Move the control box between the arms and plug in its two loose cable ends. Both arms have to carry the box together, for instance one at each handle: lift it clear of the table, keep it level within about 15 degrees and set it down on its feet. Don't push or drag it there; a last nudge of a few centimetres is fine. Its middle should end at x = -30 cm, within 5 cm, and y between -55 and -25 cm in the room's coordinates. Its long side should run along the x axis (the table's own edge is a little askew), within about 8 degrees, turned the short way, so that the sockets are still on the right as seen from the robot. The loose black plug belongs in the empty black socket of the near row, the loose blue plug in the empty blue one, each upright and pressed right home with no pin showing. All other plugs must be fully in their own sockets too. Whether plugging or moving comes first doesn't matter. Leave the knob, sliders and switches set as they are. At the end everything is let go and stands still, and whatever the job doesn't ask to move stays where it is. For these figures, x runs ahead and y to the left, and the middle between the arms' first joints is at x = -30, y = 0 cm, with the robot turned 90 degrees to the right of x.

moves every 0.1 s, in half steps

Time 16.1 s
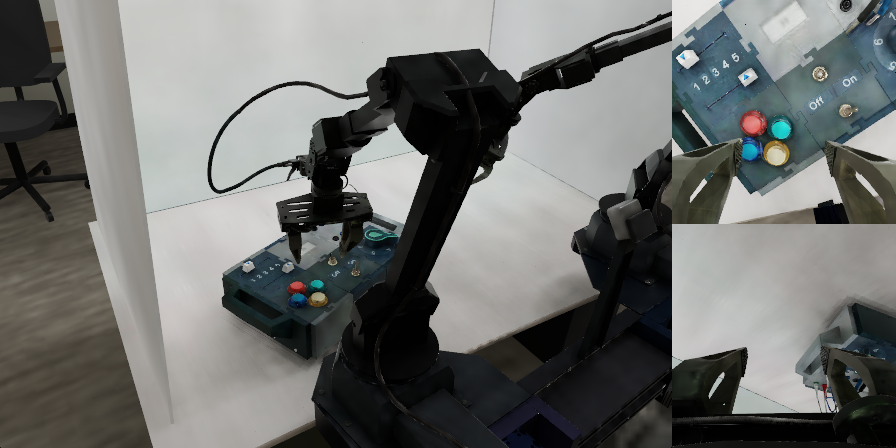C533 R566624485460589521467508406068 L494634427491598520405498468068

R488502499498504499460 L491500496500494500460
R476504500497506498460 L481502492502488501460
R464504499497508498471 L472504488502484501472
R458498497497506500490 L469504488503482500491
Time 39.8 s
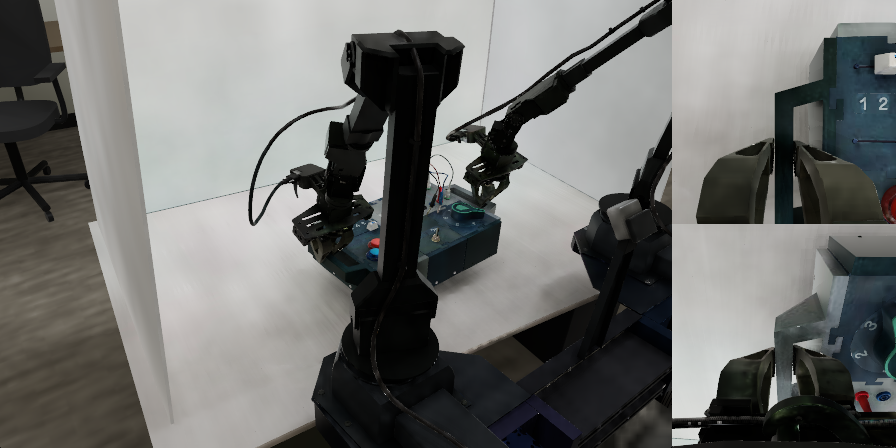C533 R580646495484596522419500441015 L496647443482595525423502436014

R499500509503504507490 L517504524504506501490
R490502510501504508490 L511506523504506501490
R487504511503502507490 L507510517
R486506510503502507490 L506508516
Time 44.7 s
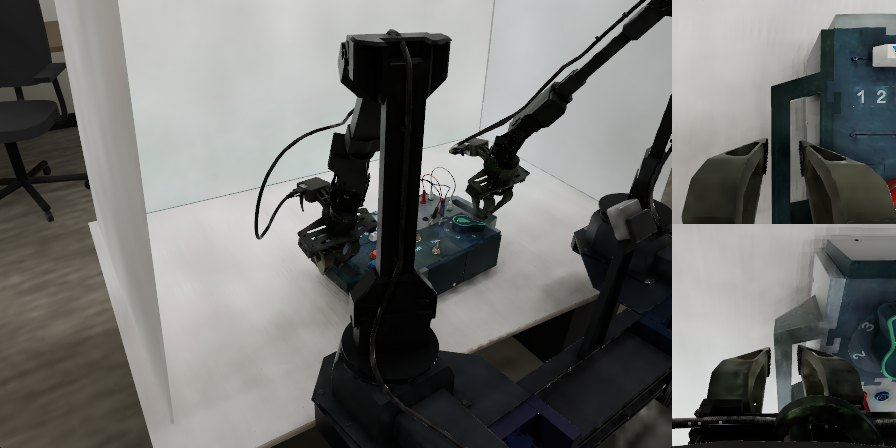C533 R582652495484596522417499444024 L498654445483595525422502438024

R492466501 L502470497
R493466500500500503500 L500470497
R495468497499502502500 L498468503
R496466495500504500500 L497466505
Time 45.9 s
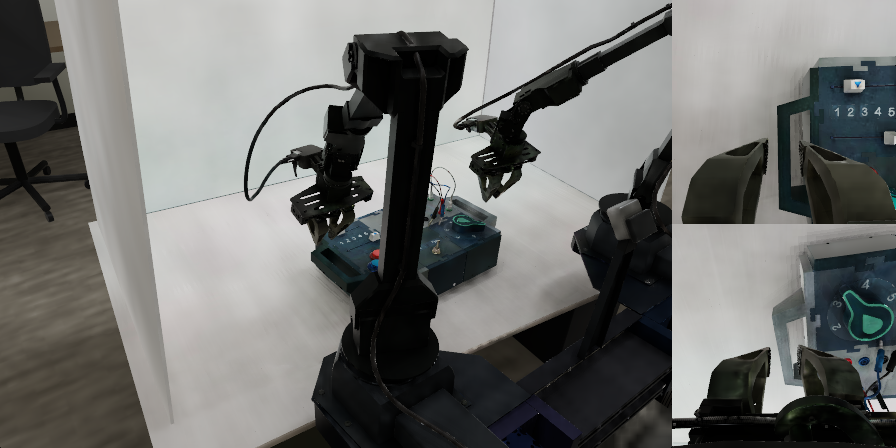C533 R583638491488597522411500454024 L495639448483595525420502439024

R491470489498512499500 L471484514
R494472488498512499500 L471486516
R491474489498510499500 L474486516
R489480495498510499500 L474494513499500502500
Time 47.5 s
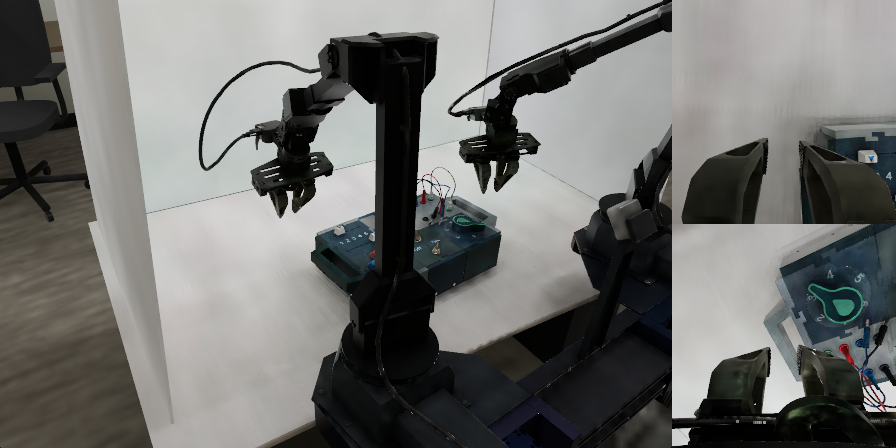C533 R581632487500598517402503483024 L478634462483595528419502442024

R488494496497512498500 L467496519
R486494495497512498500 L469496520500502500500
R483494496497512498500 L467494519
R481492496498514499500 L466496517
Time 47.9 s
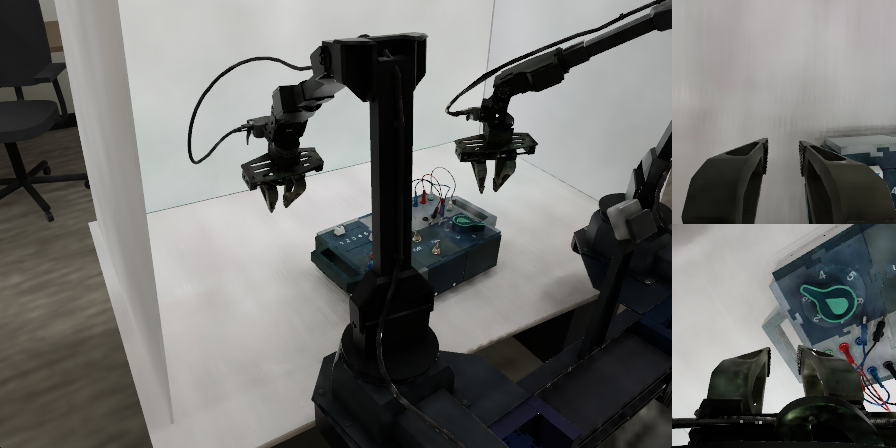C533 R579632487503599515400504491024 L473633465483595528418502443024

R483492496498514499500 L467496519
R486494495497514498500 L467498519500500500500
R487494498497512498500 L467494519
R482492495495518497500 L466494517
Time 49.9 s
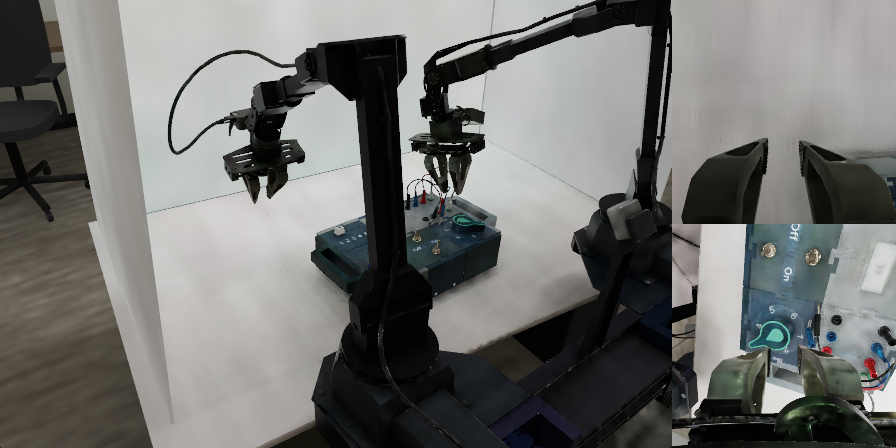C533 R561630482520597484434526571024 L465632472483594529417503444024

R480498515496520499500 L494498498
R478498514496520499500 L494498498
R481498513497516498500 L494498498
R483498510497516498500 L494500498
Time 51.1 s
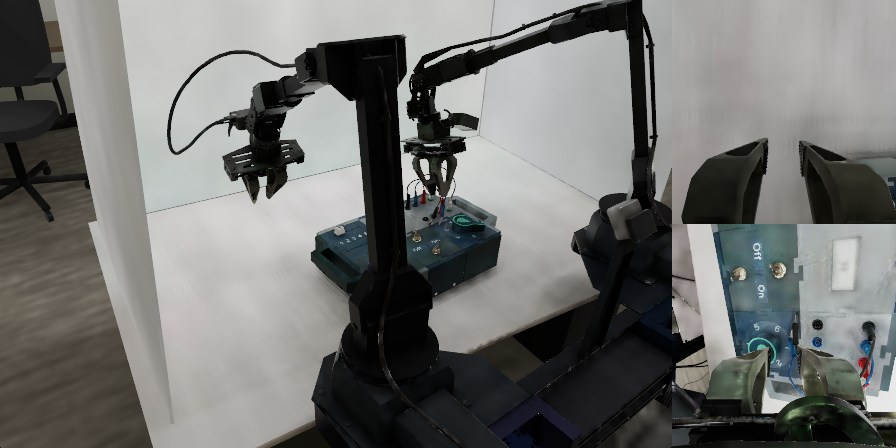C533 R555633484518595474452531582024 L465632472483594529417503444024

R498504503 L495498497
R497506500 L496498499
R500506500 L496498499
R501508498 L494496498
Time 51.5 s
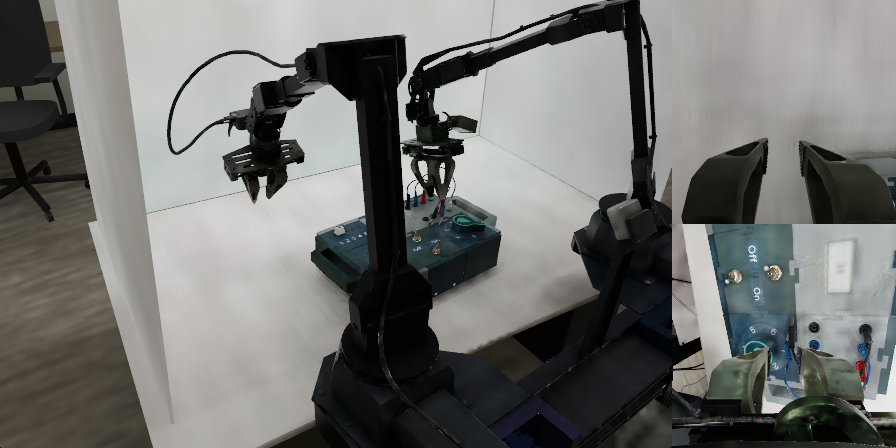C533 R555634485517595474452531582024 L465632472483594529417503444024

R505510496 L496496499
R505510496 L496498499
R503506495 L496498499
L492498497
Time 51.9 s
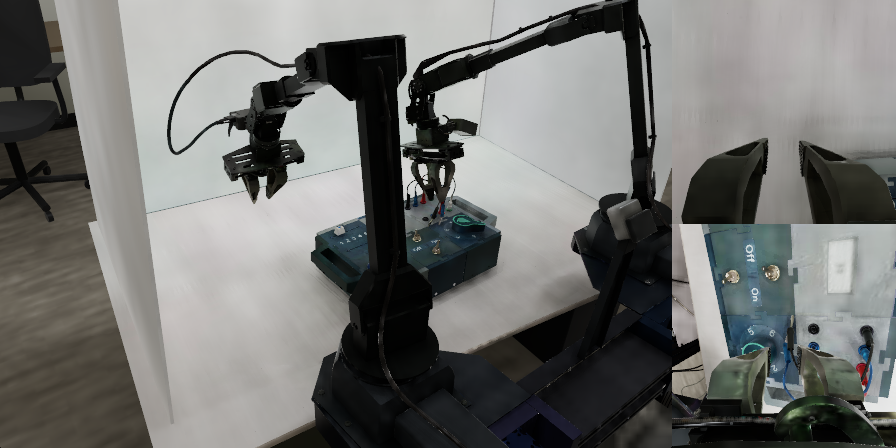C533 R555636484517595474452531582024 L465632471483594529417503444024

R502498497 L496498499
R502498497 L496498499
R502498497
R502498497
R503498495
R502498497 L496500499
R504498498
L497500498
hold
R501496498
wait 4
R498510496500498500494
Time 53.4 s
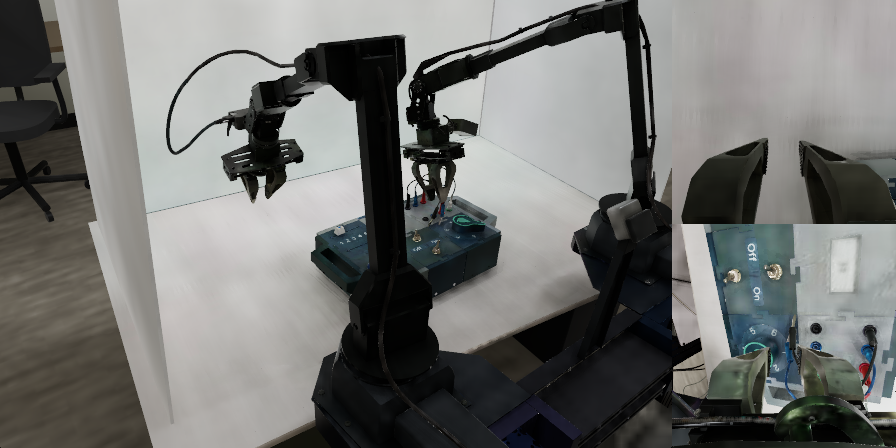C533 R555636484518595474453532582023 L464631471483594529417503444024

R497522493501498498494
R499522494
R500522493
R502520494
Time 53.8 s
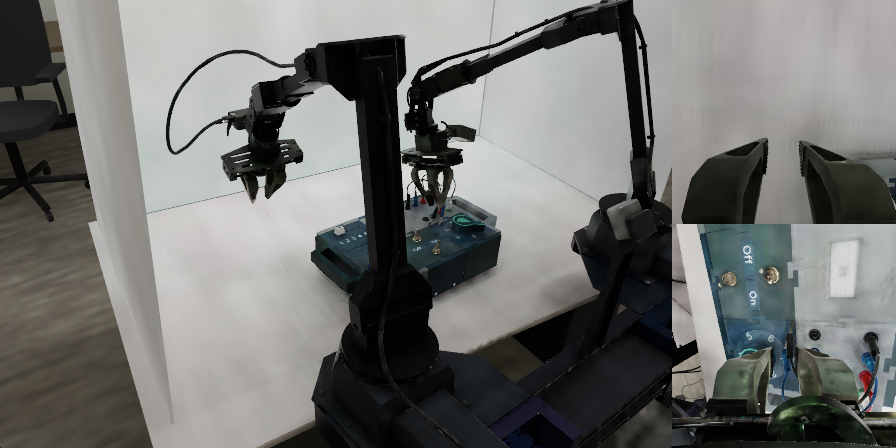C533 R555639483518595474452531582018 L464631471483594529417502444024

R503520495
R502518494
R503516495
R503518492
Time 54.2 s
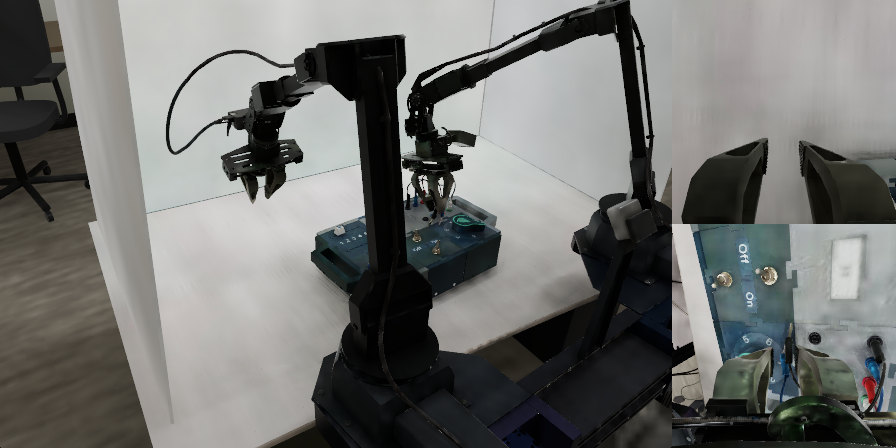C533 R555642483518595475452531582018 L464631471483594529417502444024

R505518493
R503512492
R501504496
R502504494
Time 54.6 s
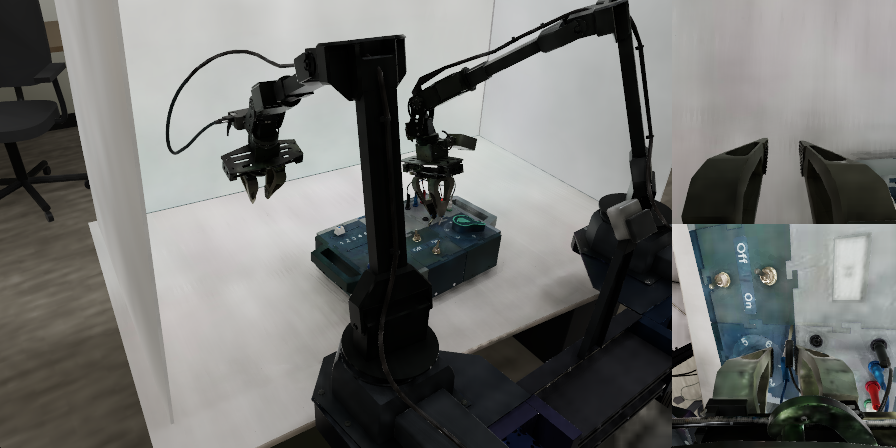C533 R555643482518595475452531582018 L464631471483594529417502444024

R501504498
hold
R502502494
R502502497
R501502496
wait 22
R502500501500500500482
R502498501500500500482
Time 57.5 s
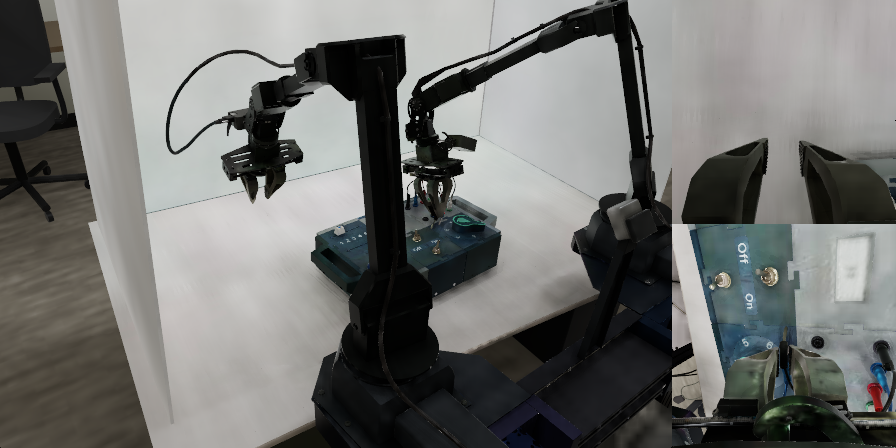C533 R555644482519595475452531582007 L464631471483594529417502444024

R500500500500500500493
R500500500500500500495
R498500499499500502495
R502500501500500500495
R498482503507500493495
R495466504514500483495
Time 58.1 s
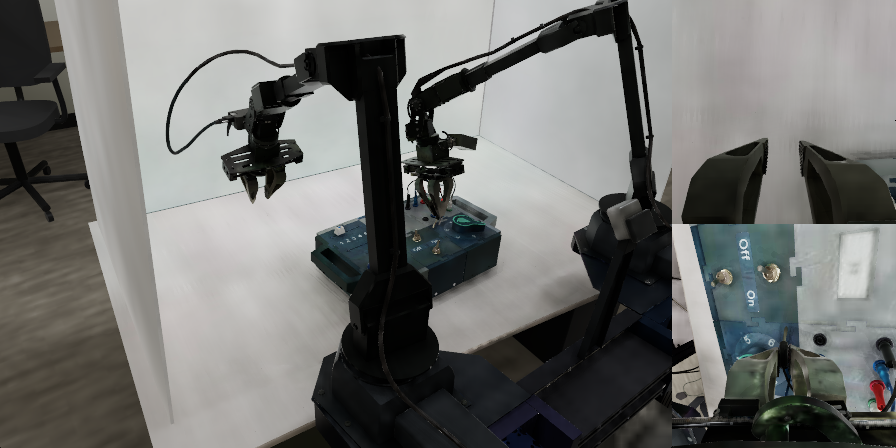C533 R556642482522595476453532583007 L464631471483594529417502444024

R487464508523500475495
R483472510528500471495
R481482516530498468495
R481486521532498469495
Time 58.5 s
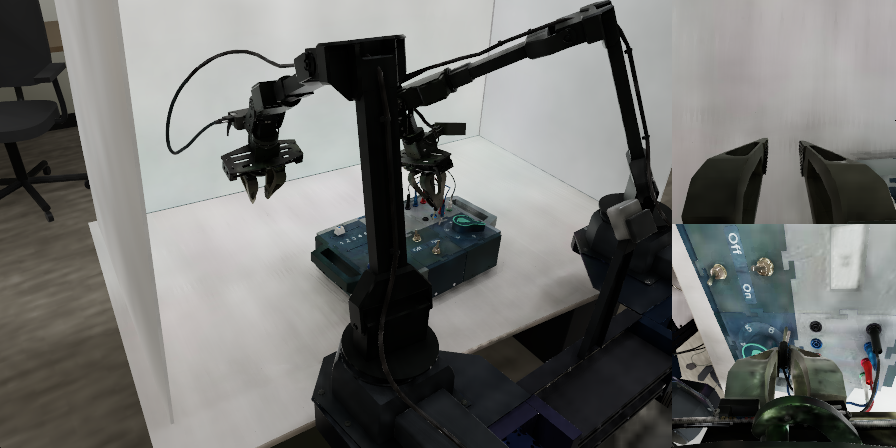C533 R554638483540591491459527587007 L464631471483594529417502444024

R481490521530500468495
R481490523531500470495
R487490518521500481495
R486490517521500481495
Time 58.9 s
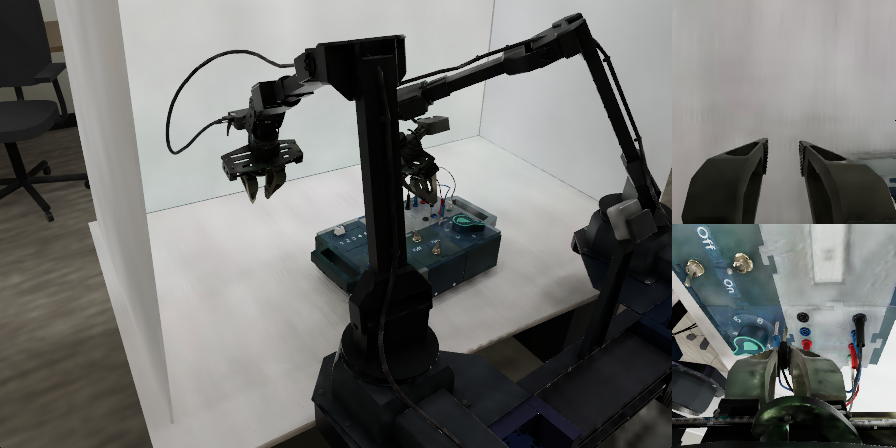C533 R552637485556583504462521590007 L464631471483594529417502444024

R484492516526500474495
R485496514521500481495
R487502508513500492495
R493508510508500499495
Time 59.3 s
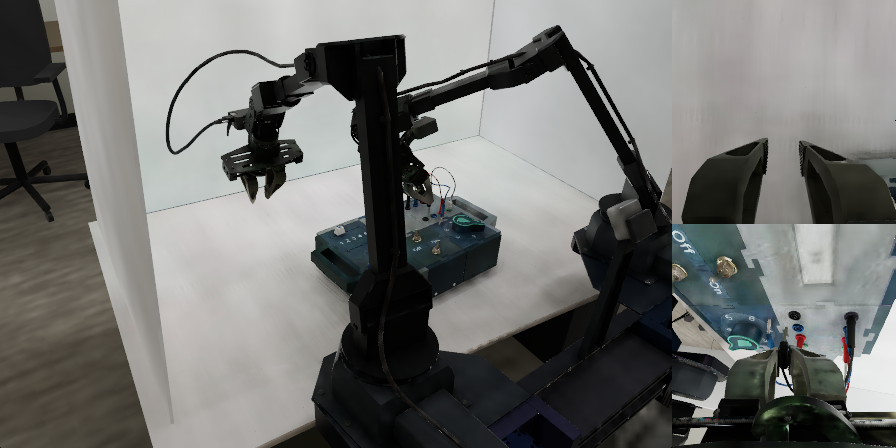C533 R551638487564576512463517591007 L464631471483594529417502444024

R493502510506502502495
R491496509
R494496505
R491494506
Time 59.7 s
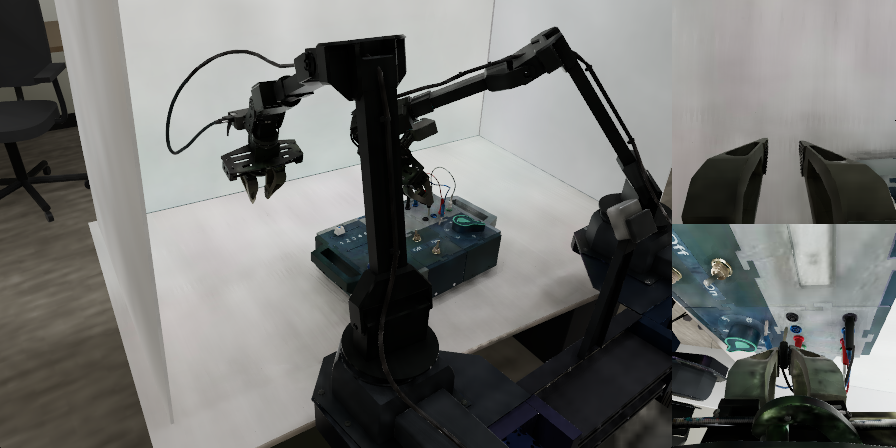C533 R551639487565575512464516592007 L464631471483594529417502444024

R493494507
R497496505
R497498505
R497498505
R497496505
R497496505
R497496505
R497496505
R498496506
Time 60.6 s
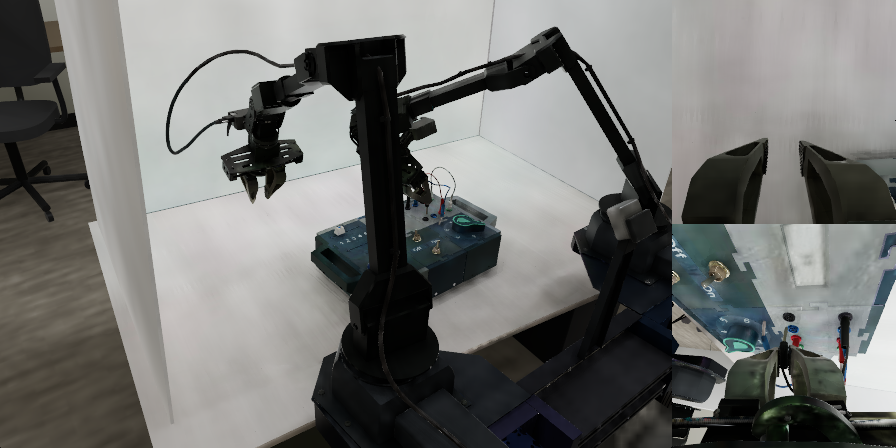C533 R550638487564576513464515592007 L464631471483594529417502444024

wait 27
R501506498
R501512498498500503495
R501514498
R504514498
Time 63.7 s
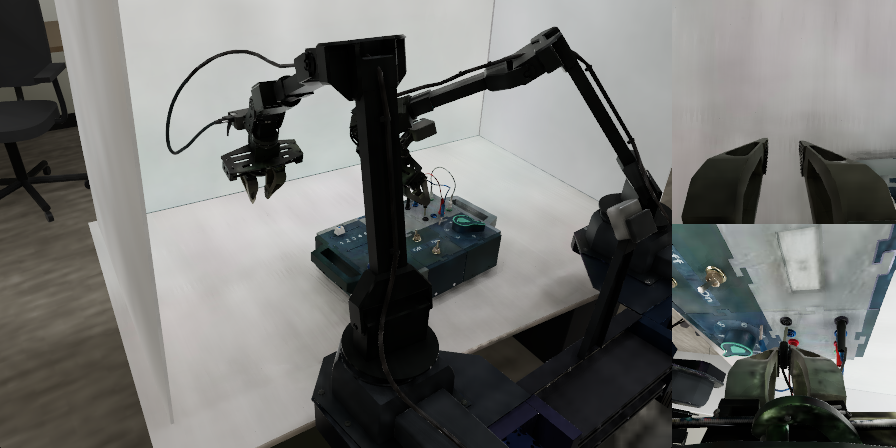C533 R549639488562577513464514592007 L464631471483594529417502444024

R507508497
R505508496
R507506497
R507506497
R507506497
R505504496
R507506497
R505506496
R505504496
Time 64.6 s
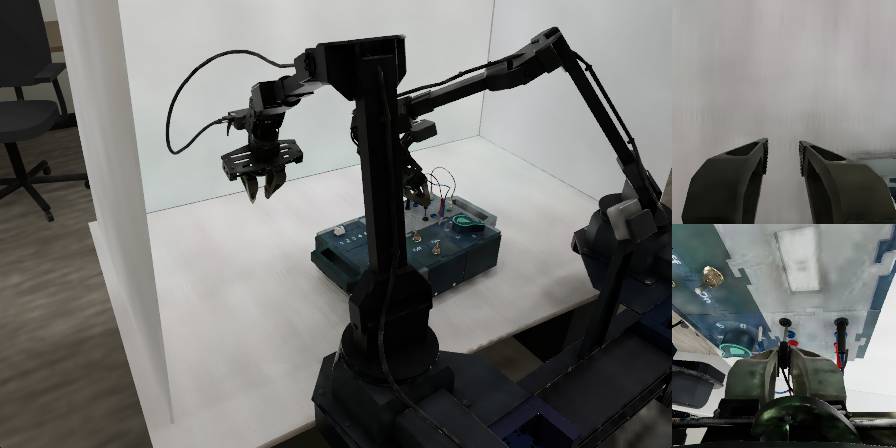C533 R550640488562577512464515592007 L464631471483594529417502444024

R502504497
R505504496
hold
R503504495
R504502498
R504504498
R504502498
R506504499
R503502495
R504504498
R503504495
R505504496
R504502498
hold
R506502499
R502504497
R502502497
R502504497
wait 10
L499496502
hold
hold
R496502499
R493506495
R494510498
R492516497
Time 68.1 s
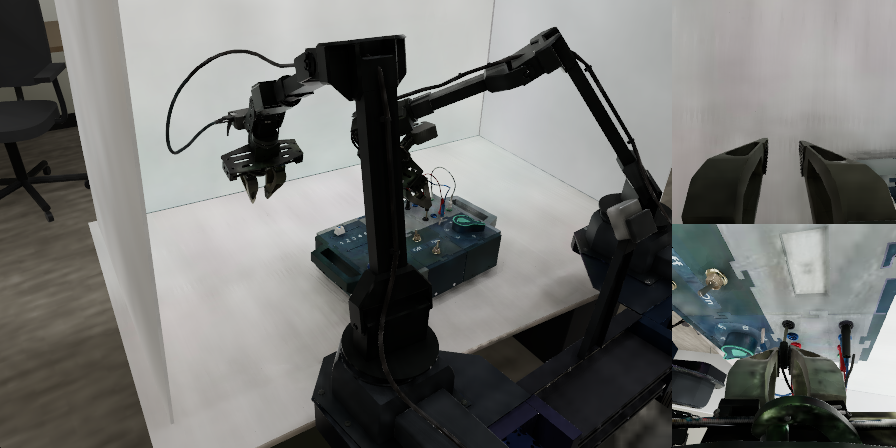C533 R550641487563577512464515592007 L464631471483594529417502444024

R494520501
R494524501
R494526501
R498526499
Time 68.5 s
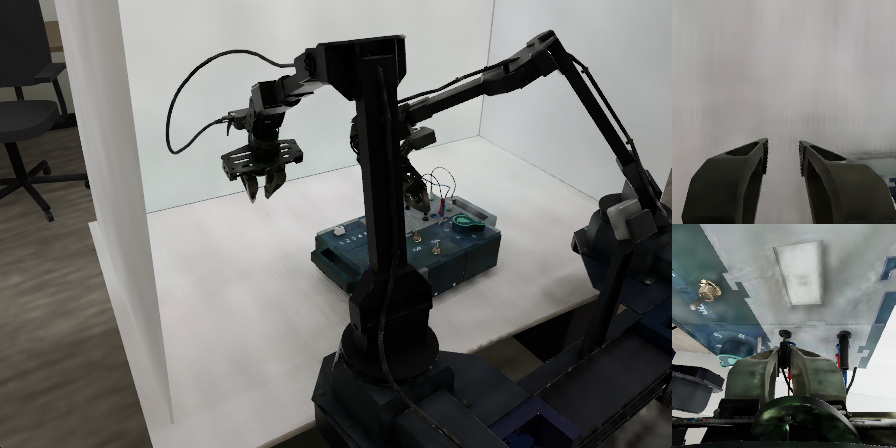C533 R550644487563577513464515592007 L464631471483594529417502444024

R497524498
R498524499
R498526499
R498530499
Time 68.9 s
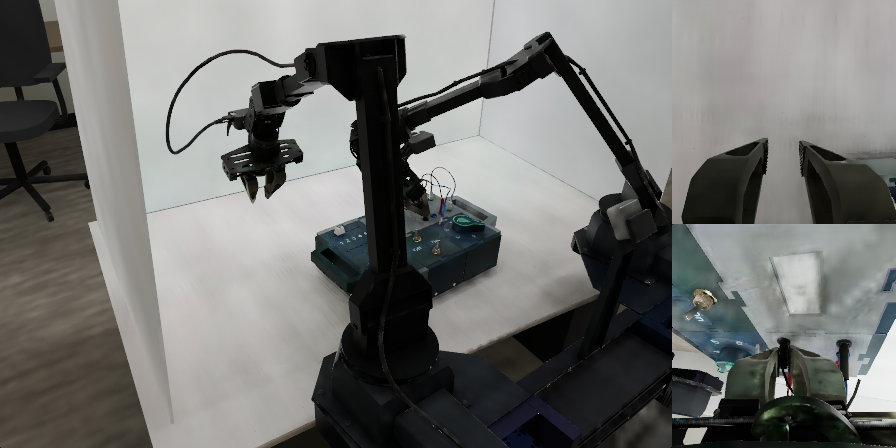C533 R550646487563577513464515592007 L464631471483594529417502444024

R498524499
R498524499
R498524499
R497524498
R498524499
R498524499
R498524499
R497524498
R498524499
R498524499
R500524500
R498522499
R500524500
R500524497
R498524499
R498524499
R498524499
R497522498
R497524498
R498514499500500500514
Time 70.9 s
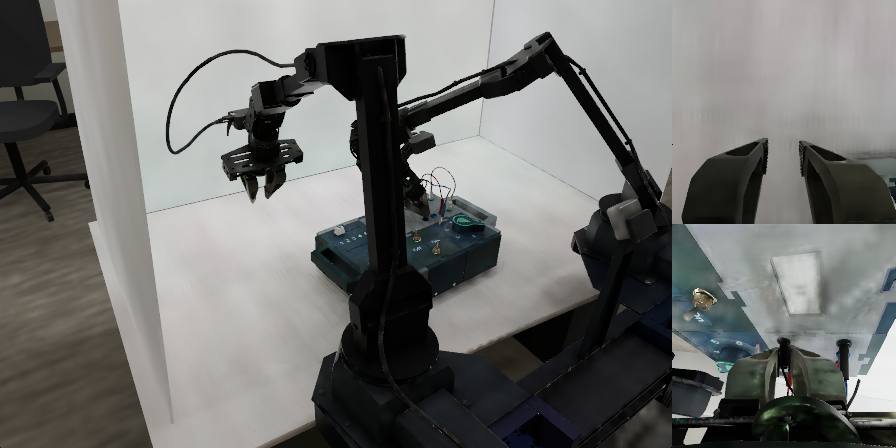C533 R550646487563577513464514592008 L464631471483594529417502444024

R498506496499500502513
R498506499499500502509
hold
R488482499
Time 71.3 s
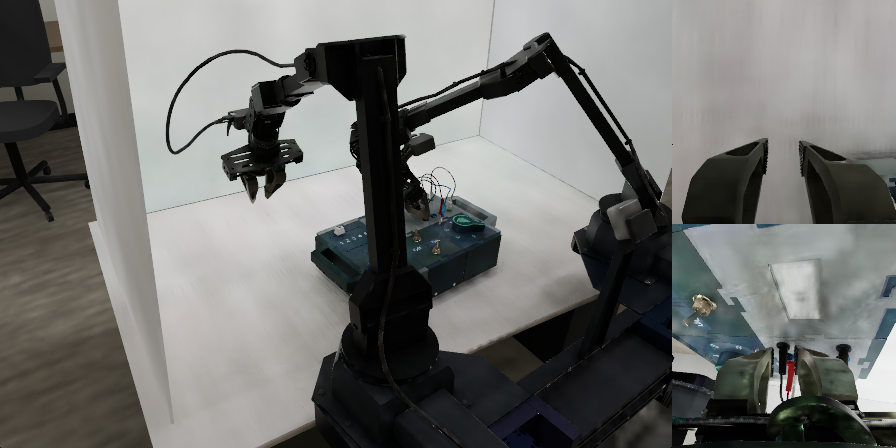C533 R549646487562577512464514592018 L464631471483594529417502444024

R478462497
R473448493494490505500
R474442492488482514500
R486444495484474523500
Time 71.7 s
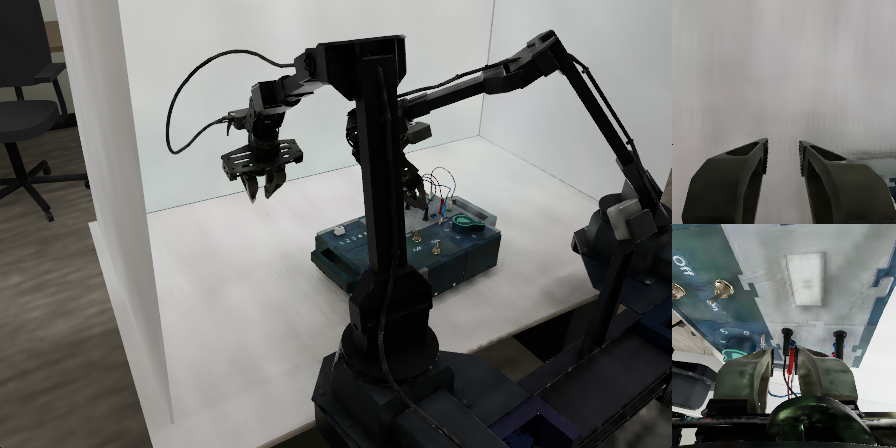C533 R546639486559580513458517589018 L464631471483594529417502444024

R500450497480470528500
R513468499480468528500
R516482502480470528500
R520488507479470527500
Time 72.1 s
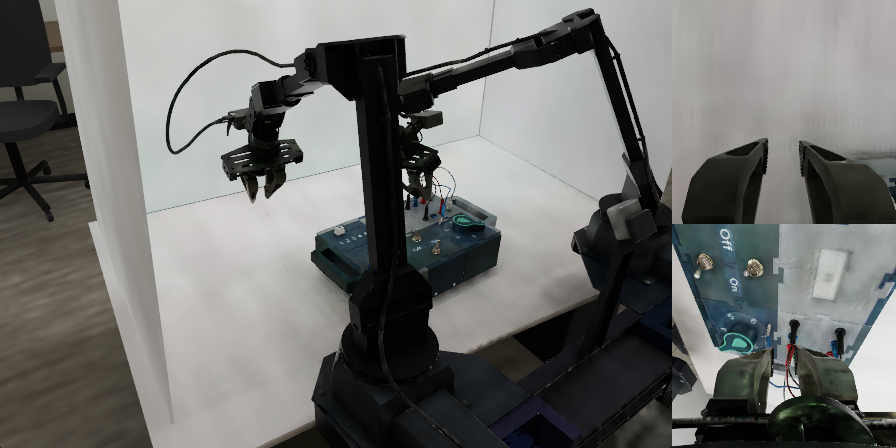C533 R548634485542590512438519576018 L464631471483594529417502444024

R525492513479472527500
R527492510479470527500
R529496508479470527500
R527494507479472527500
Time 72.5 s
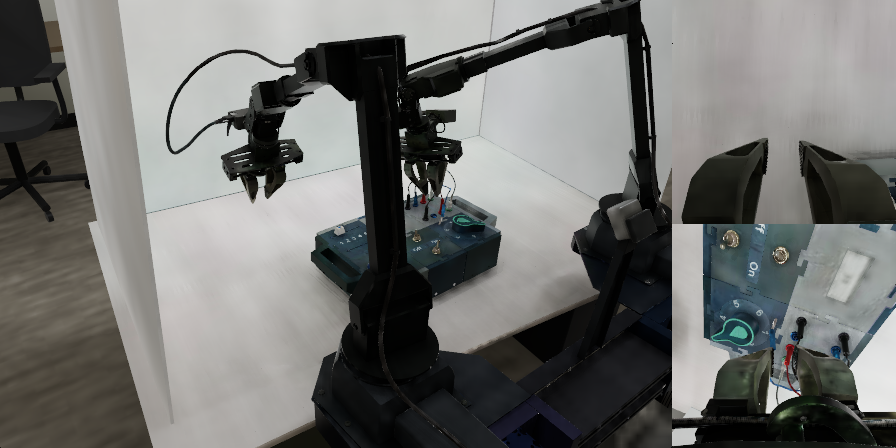C533 R552633486526597506422517560018 L464631471483594529417502444024

R527494507480472528500
R517498507487482518500
R513500506486482517500
R512504504482476522500
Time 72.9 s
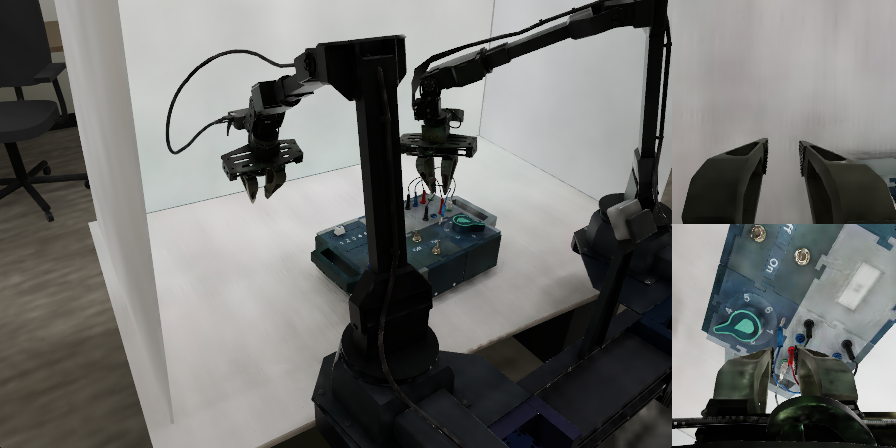C533 R556632486513599499412512546018 L464631471483594529417502444024

R511508505487482518500
R509512509494494508500
R505516503
R505518503
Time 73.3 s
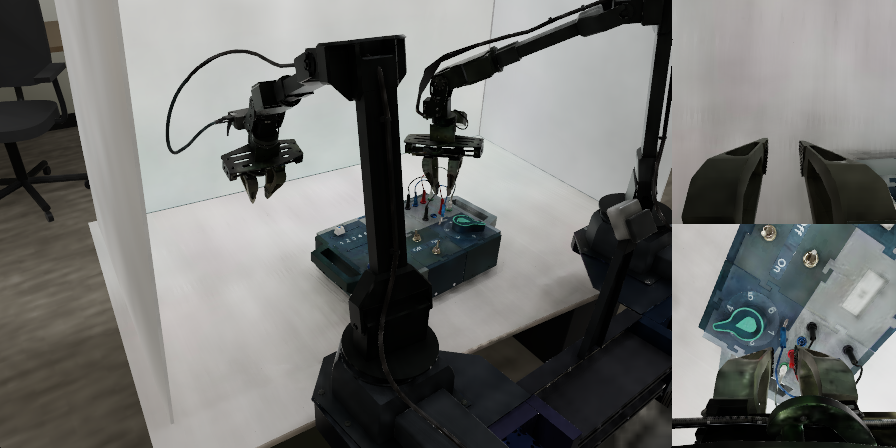C533 R557633486508600495409509542018 L464631471483594529417502444024

R507522505
R507518505
R503510507
R503508507
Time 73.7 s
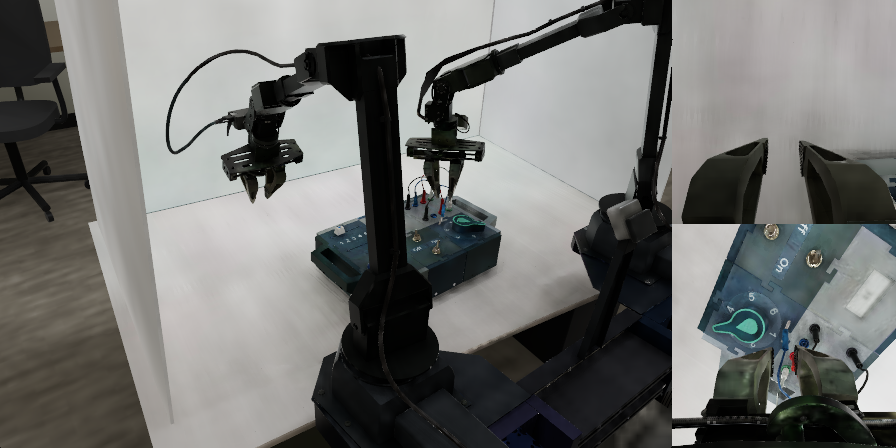C533 R558635486508600495409509541018 L464631471483594529417502444024

R500508507
R501508506
R501506506
R498506506
R501506508
R500506507
R500508507
R499506504
R500508507
R501508508
R501508506
R501506506
R498508506
R500508507
R500506507
R500506507
R501506506
R499506504
R501506508
R501506506
R499506504
R499506504
R499506504
R499508504
R501506506
R499506504
R499506504
R498504506
R499506504
R499506504
R500506503
R501506506
R499508504
R499506504
R502520504
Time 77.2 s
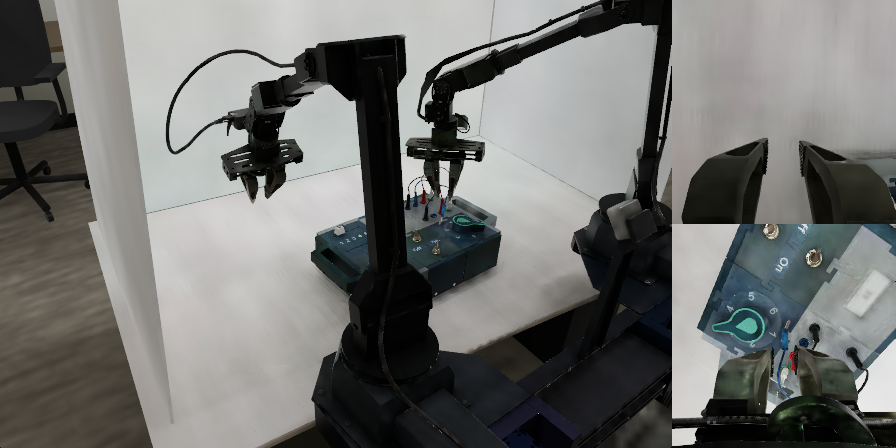C533 R558635486507600495409509541018 L464631471483594529417502444024

R505530503
R504528505
R505528503
R505530503
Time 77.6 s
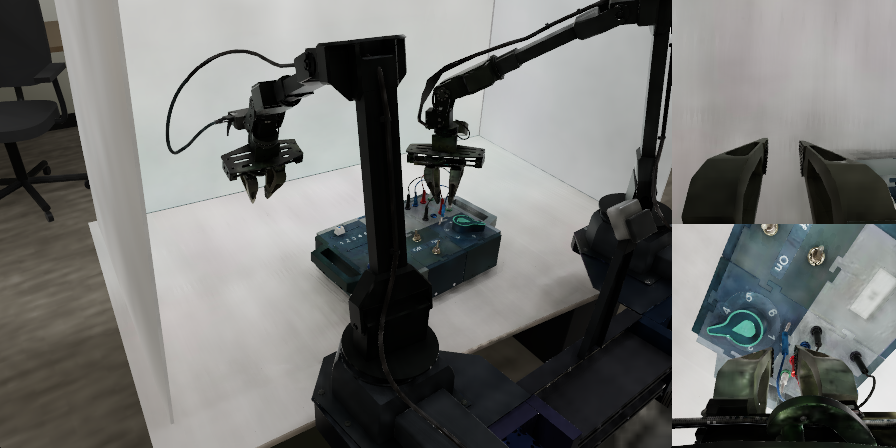C533 R559639486507600495409508541018 L464631471483594529417502444024

R505528503
R502524504
R503524502
R503524502
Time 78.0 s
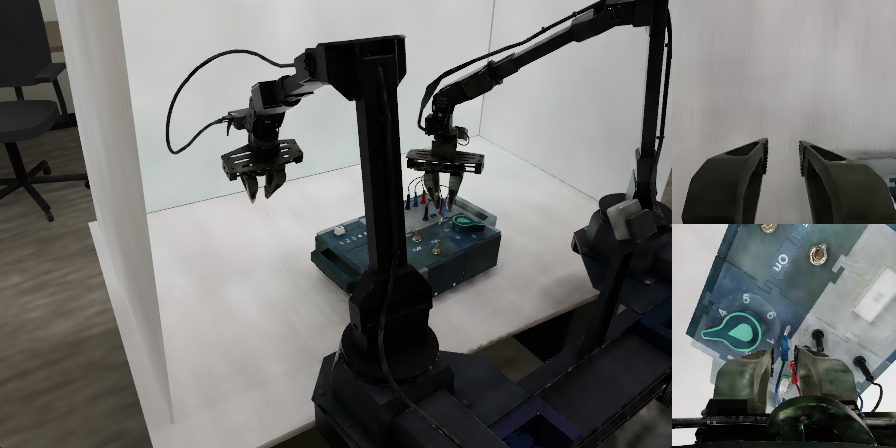C533 R559642486507600495409508541018 L464631471483594529417502444024

R503524502
R504522501
R503514502
R500510503
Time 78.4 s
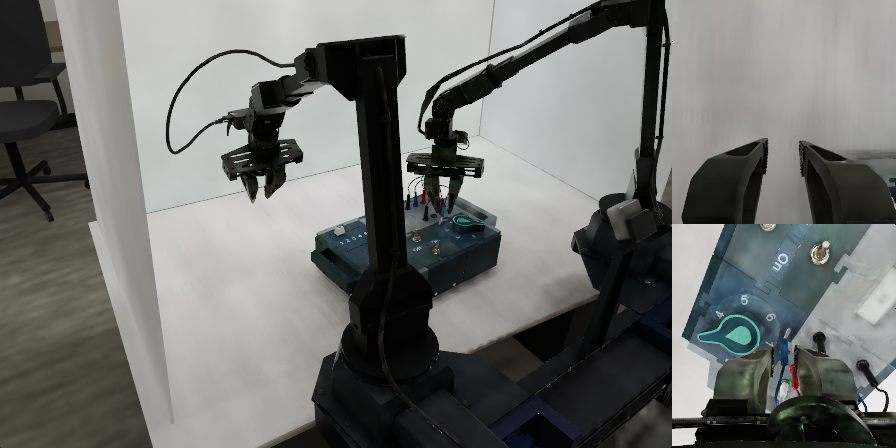C533 R559644486507600495409508541018 L464631471483594529417502444024

R499506504
R502508504
R502508504
R502508504
R502508504
R505508503
R502506504
R502508504
R502508504
R502508504
R504506505
R502508504
R502508504
R502506501
R502508504
R500508503
R502506504
R503508502
R499506504
R502508504
R502506504
R501506506
R503508502
R503508502
R503508502
R502508504
R502508501
R502508504
R502504504
hold
R500504503
R503504502
R502504501
R502502504
R503502502
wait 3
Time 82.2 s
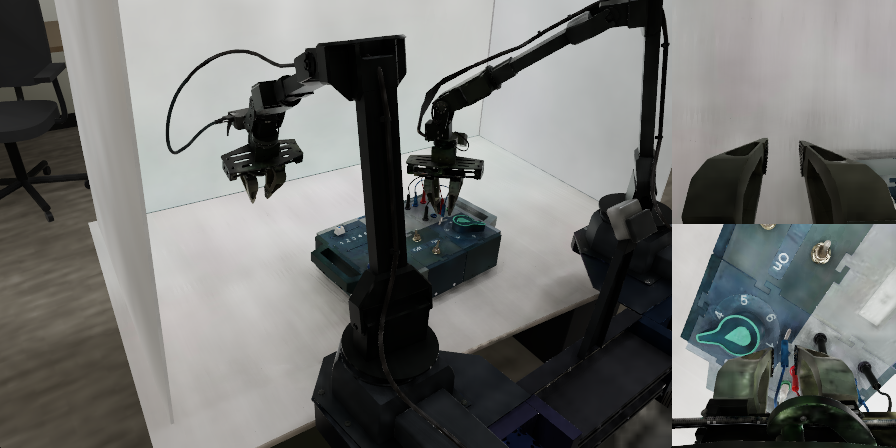C533 R559644486507600495409509541018 L464631471483594529417502444024

R502502501498500499482
R502502501498500499482
R500502503500500500493
R499500502500500500495
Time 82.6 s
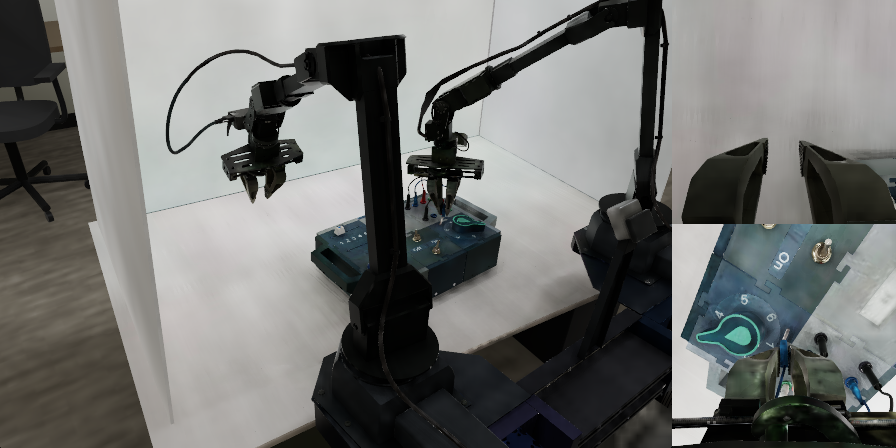C533 R559644486508600494409509541006 L464631471483594529417502444024

R497500500500500500495
R499500502500500500495
R496484502503504495495
R496470502508510489495
R491468509513516482495
R484472508515518476495
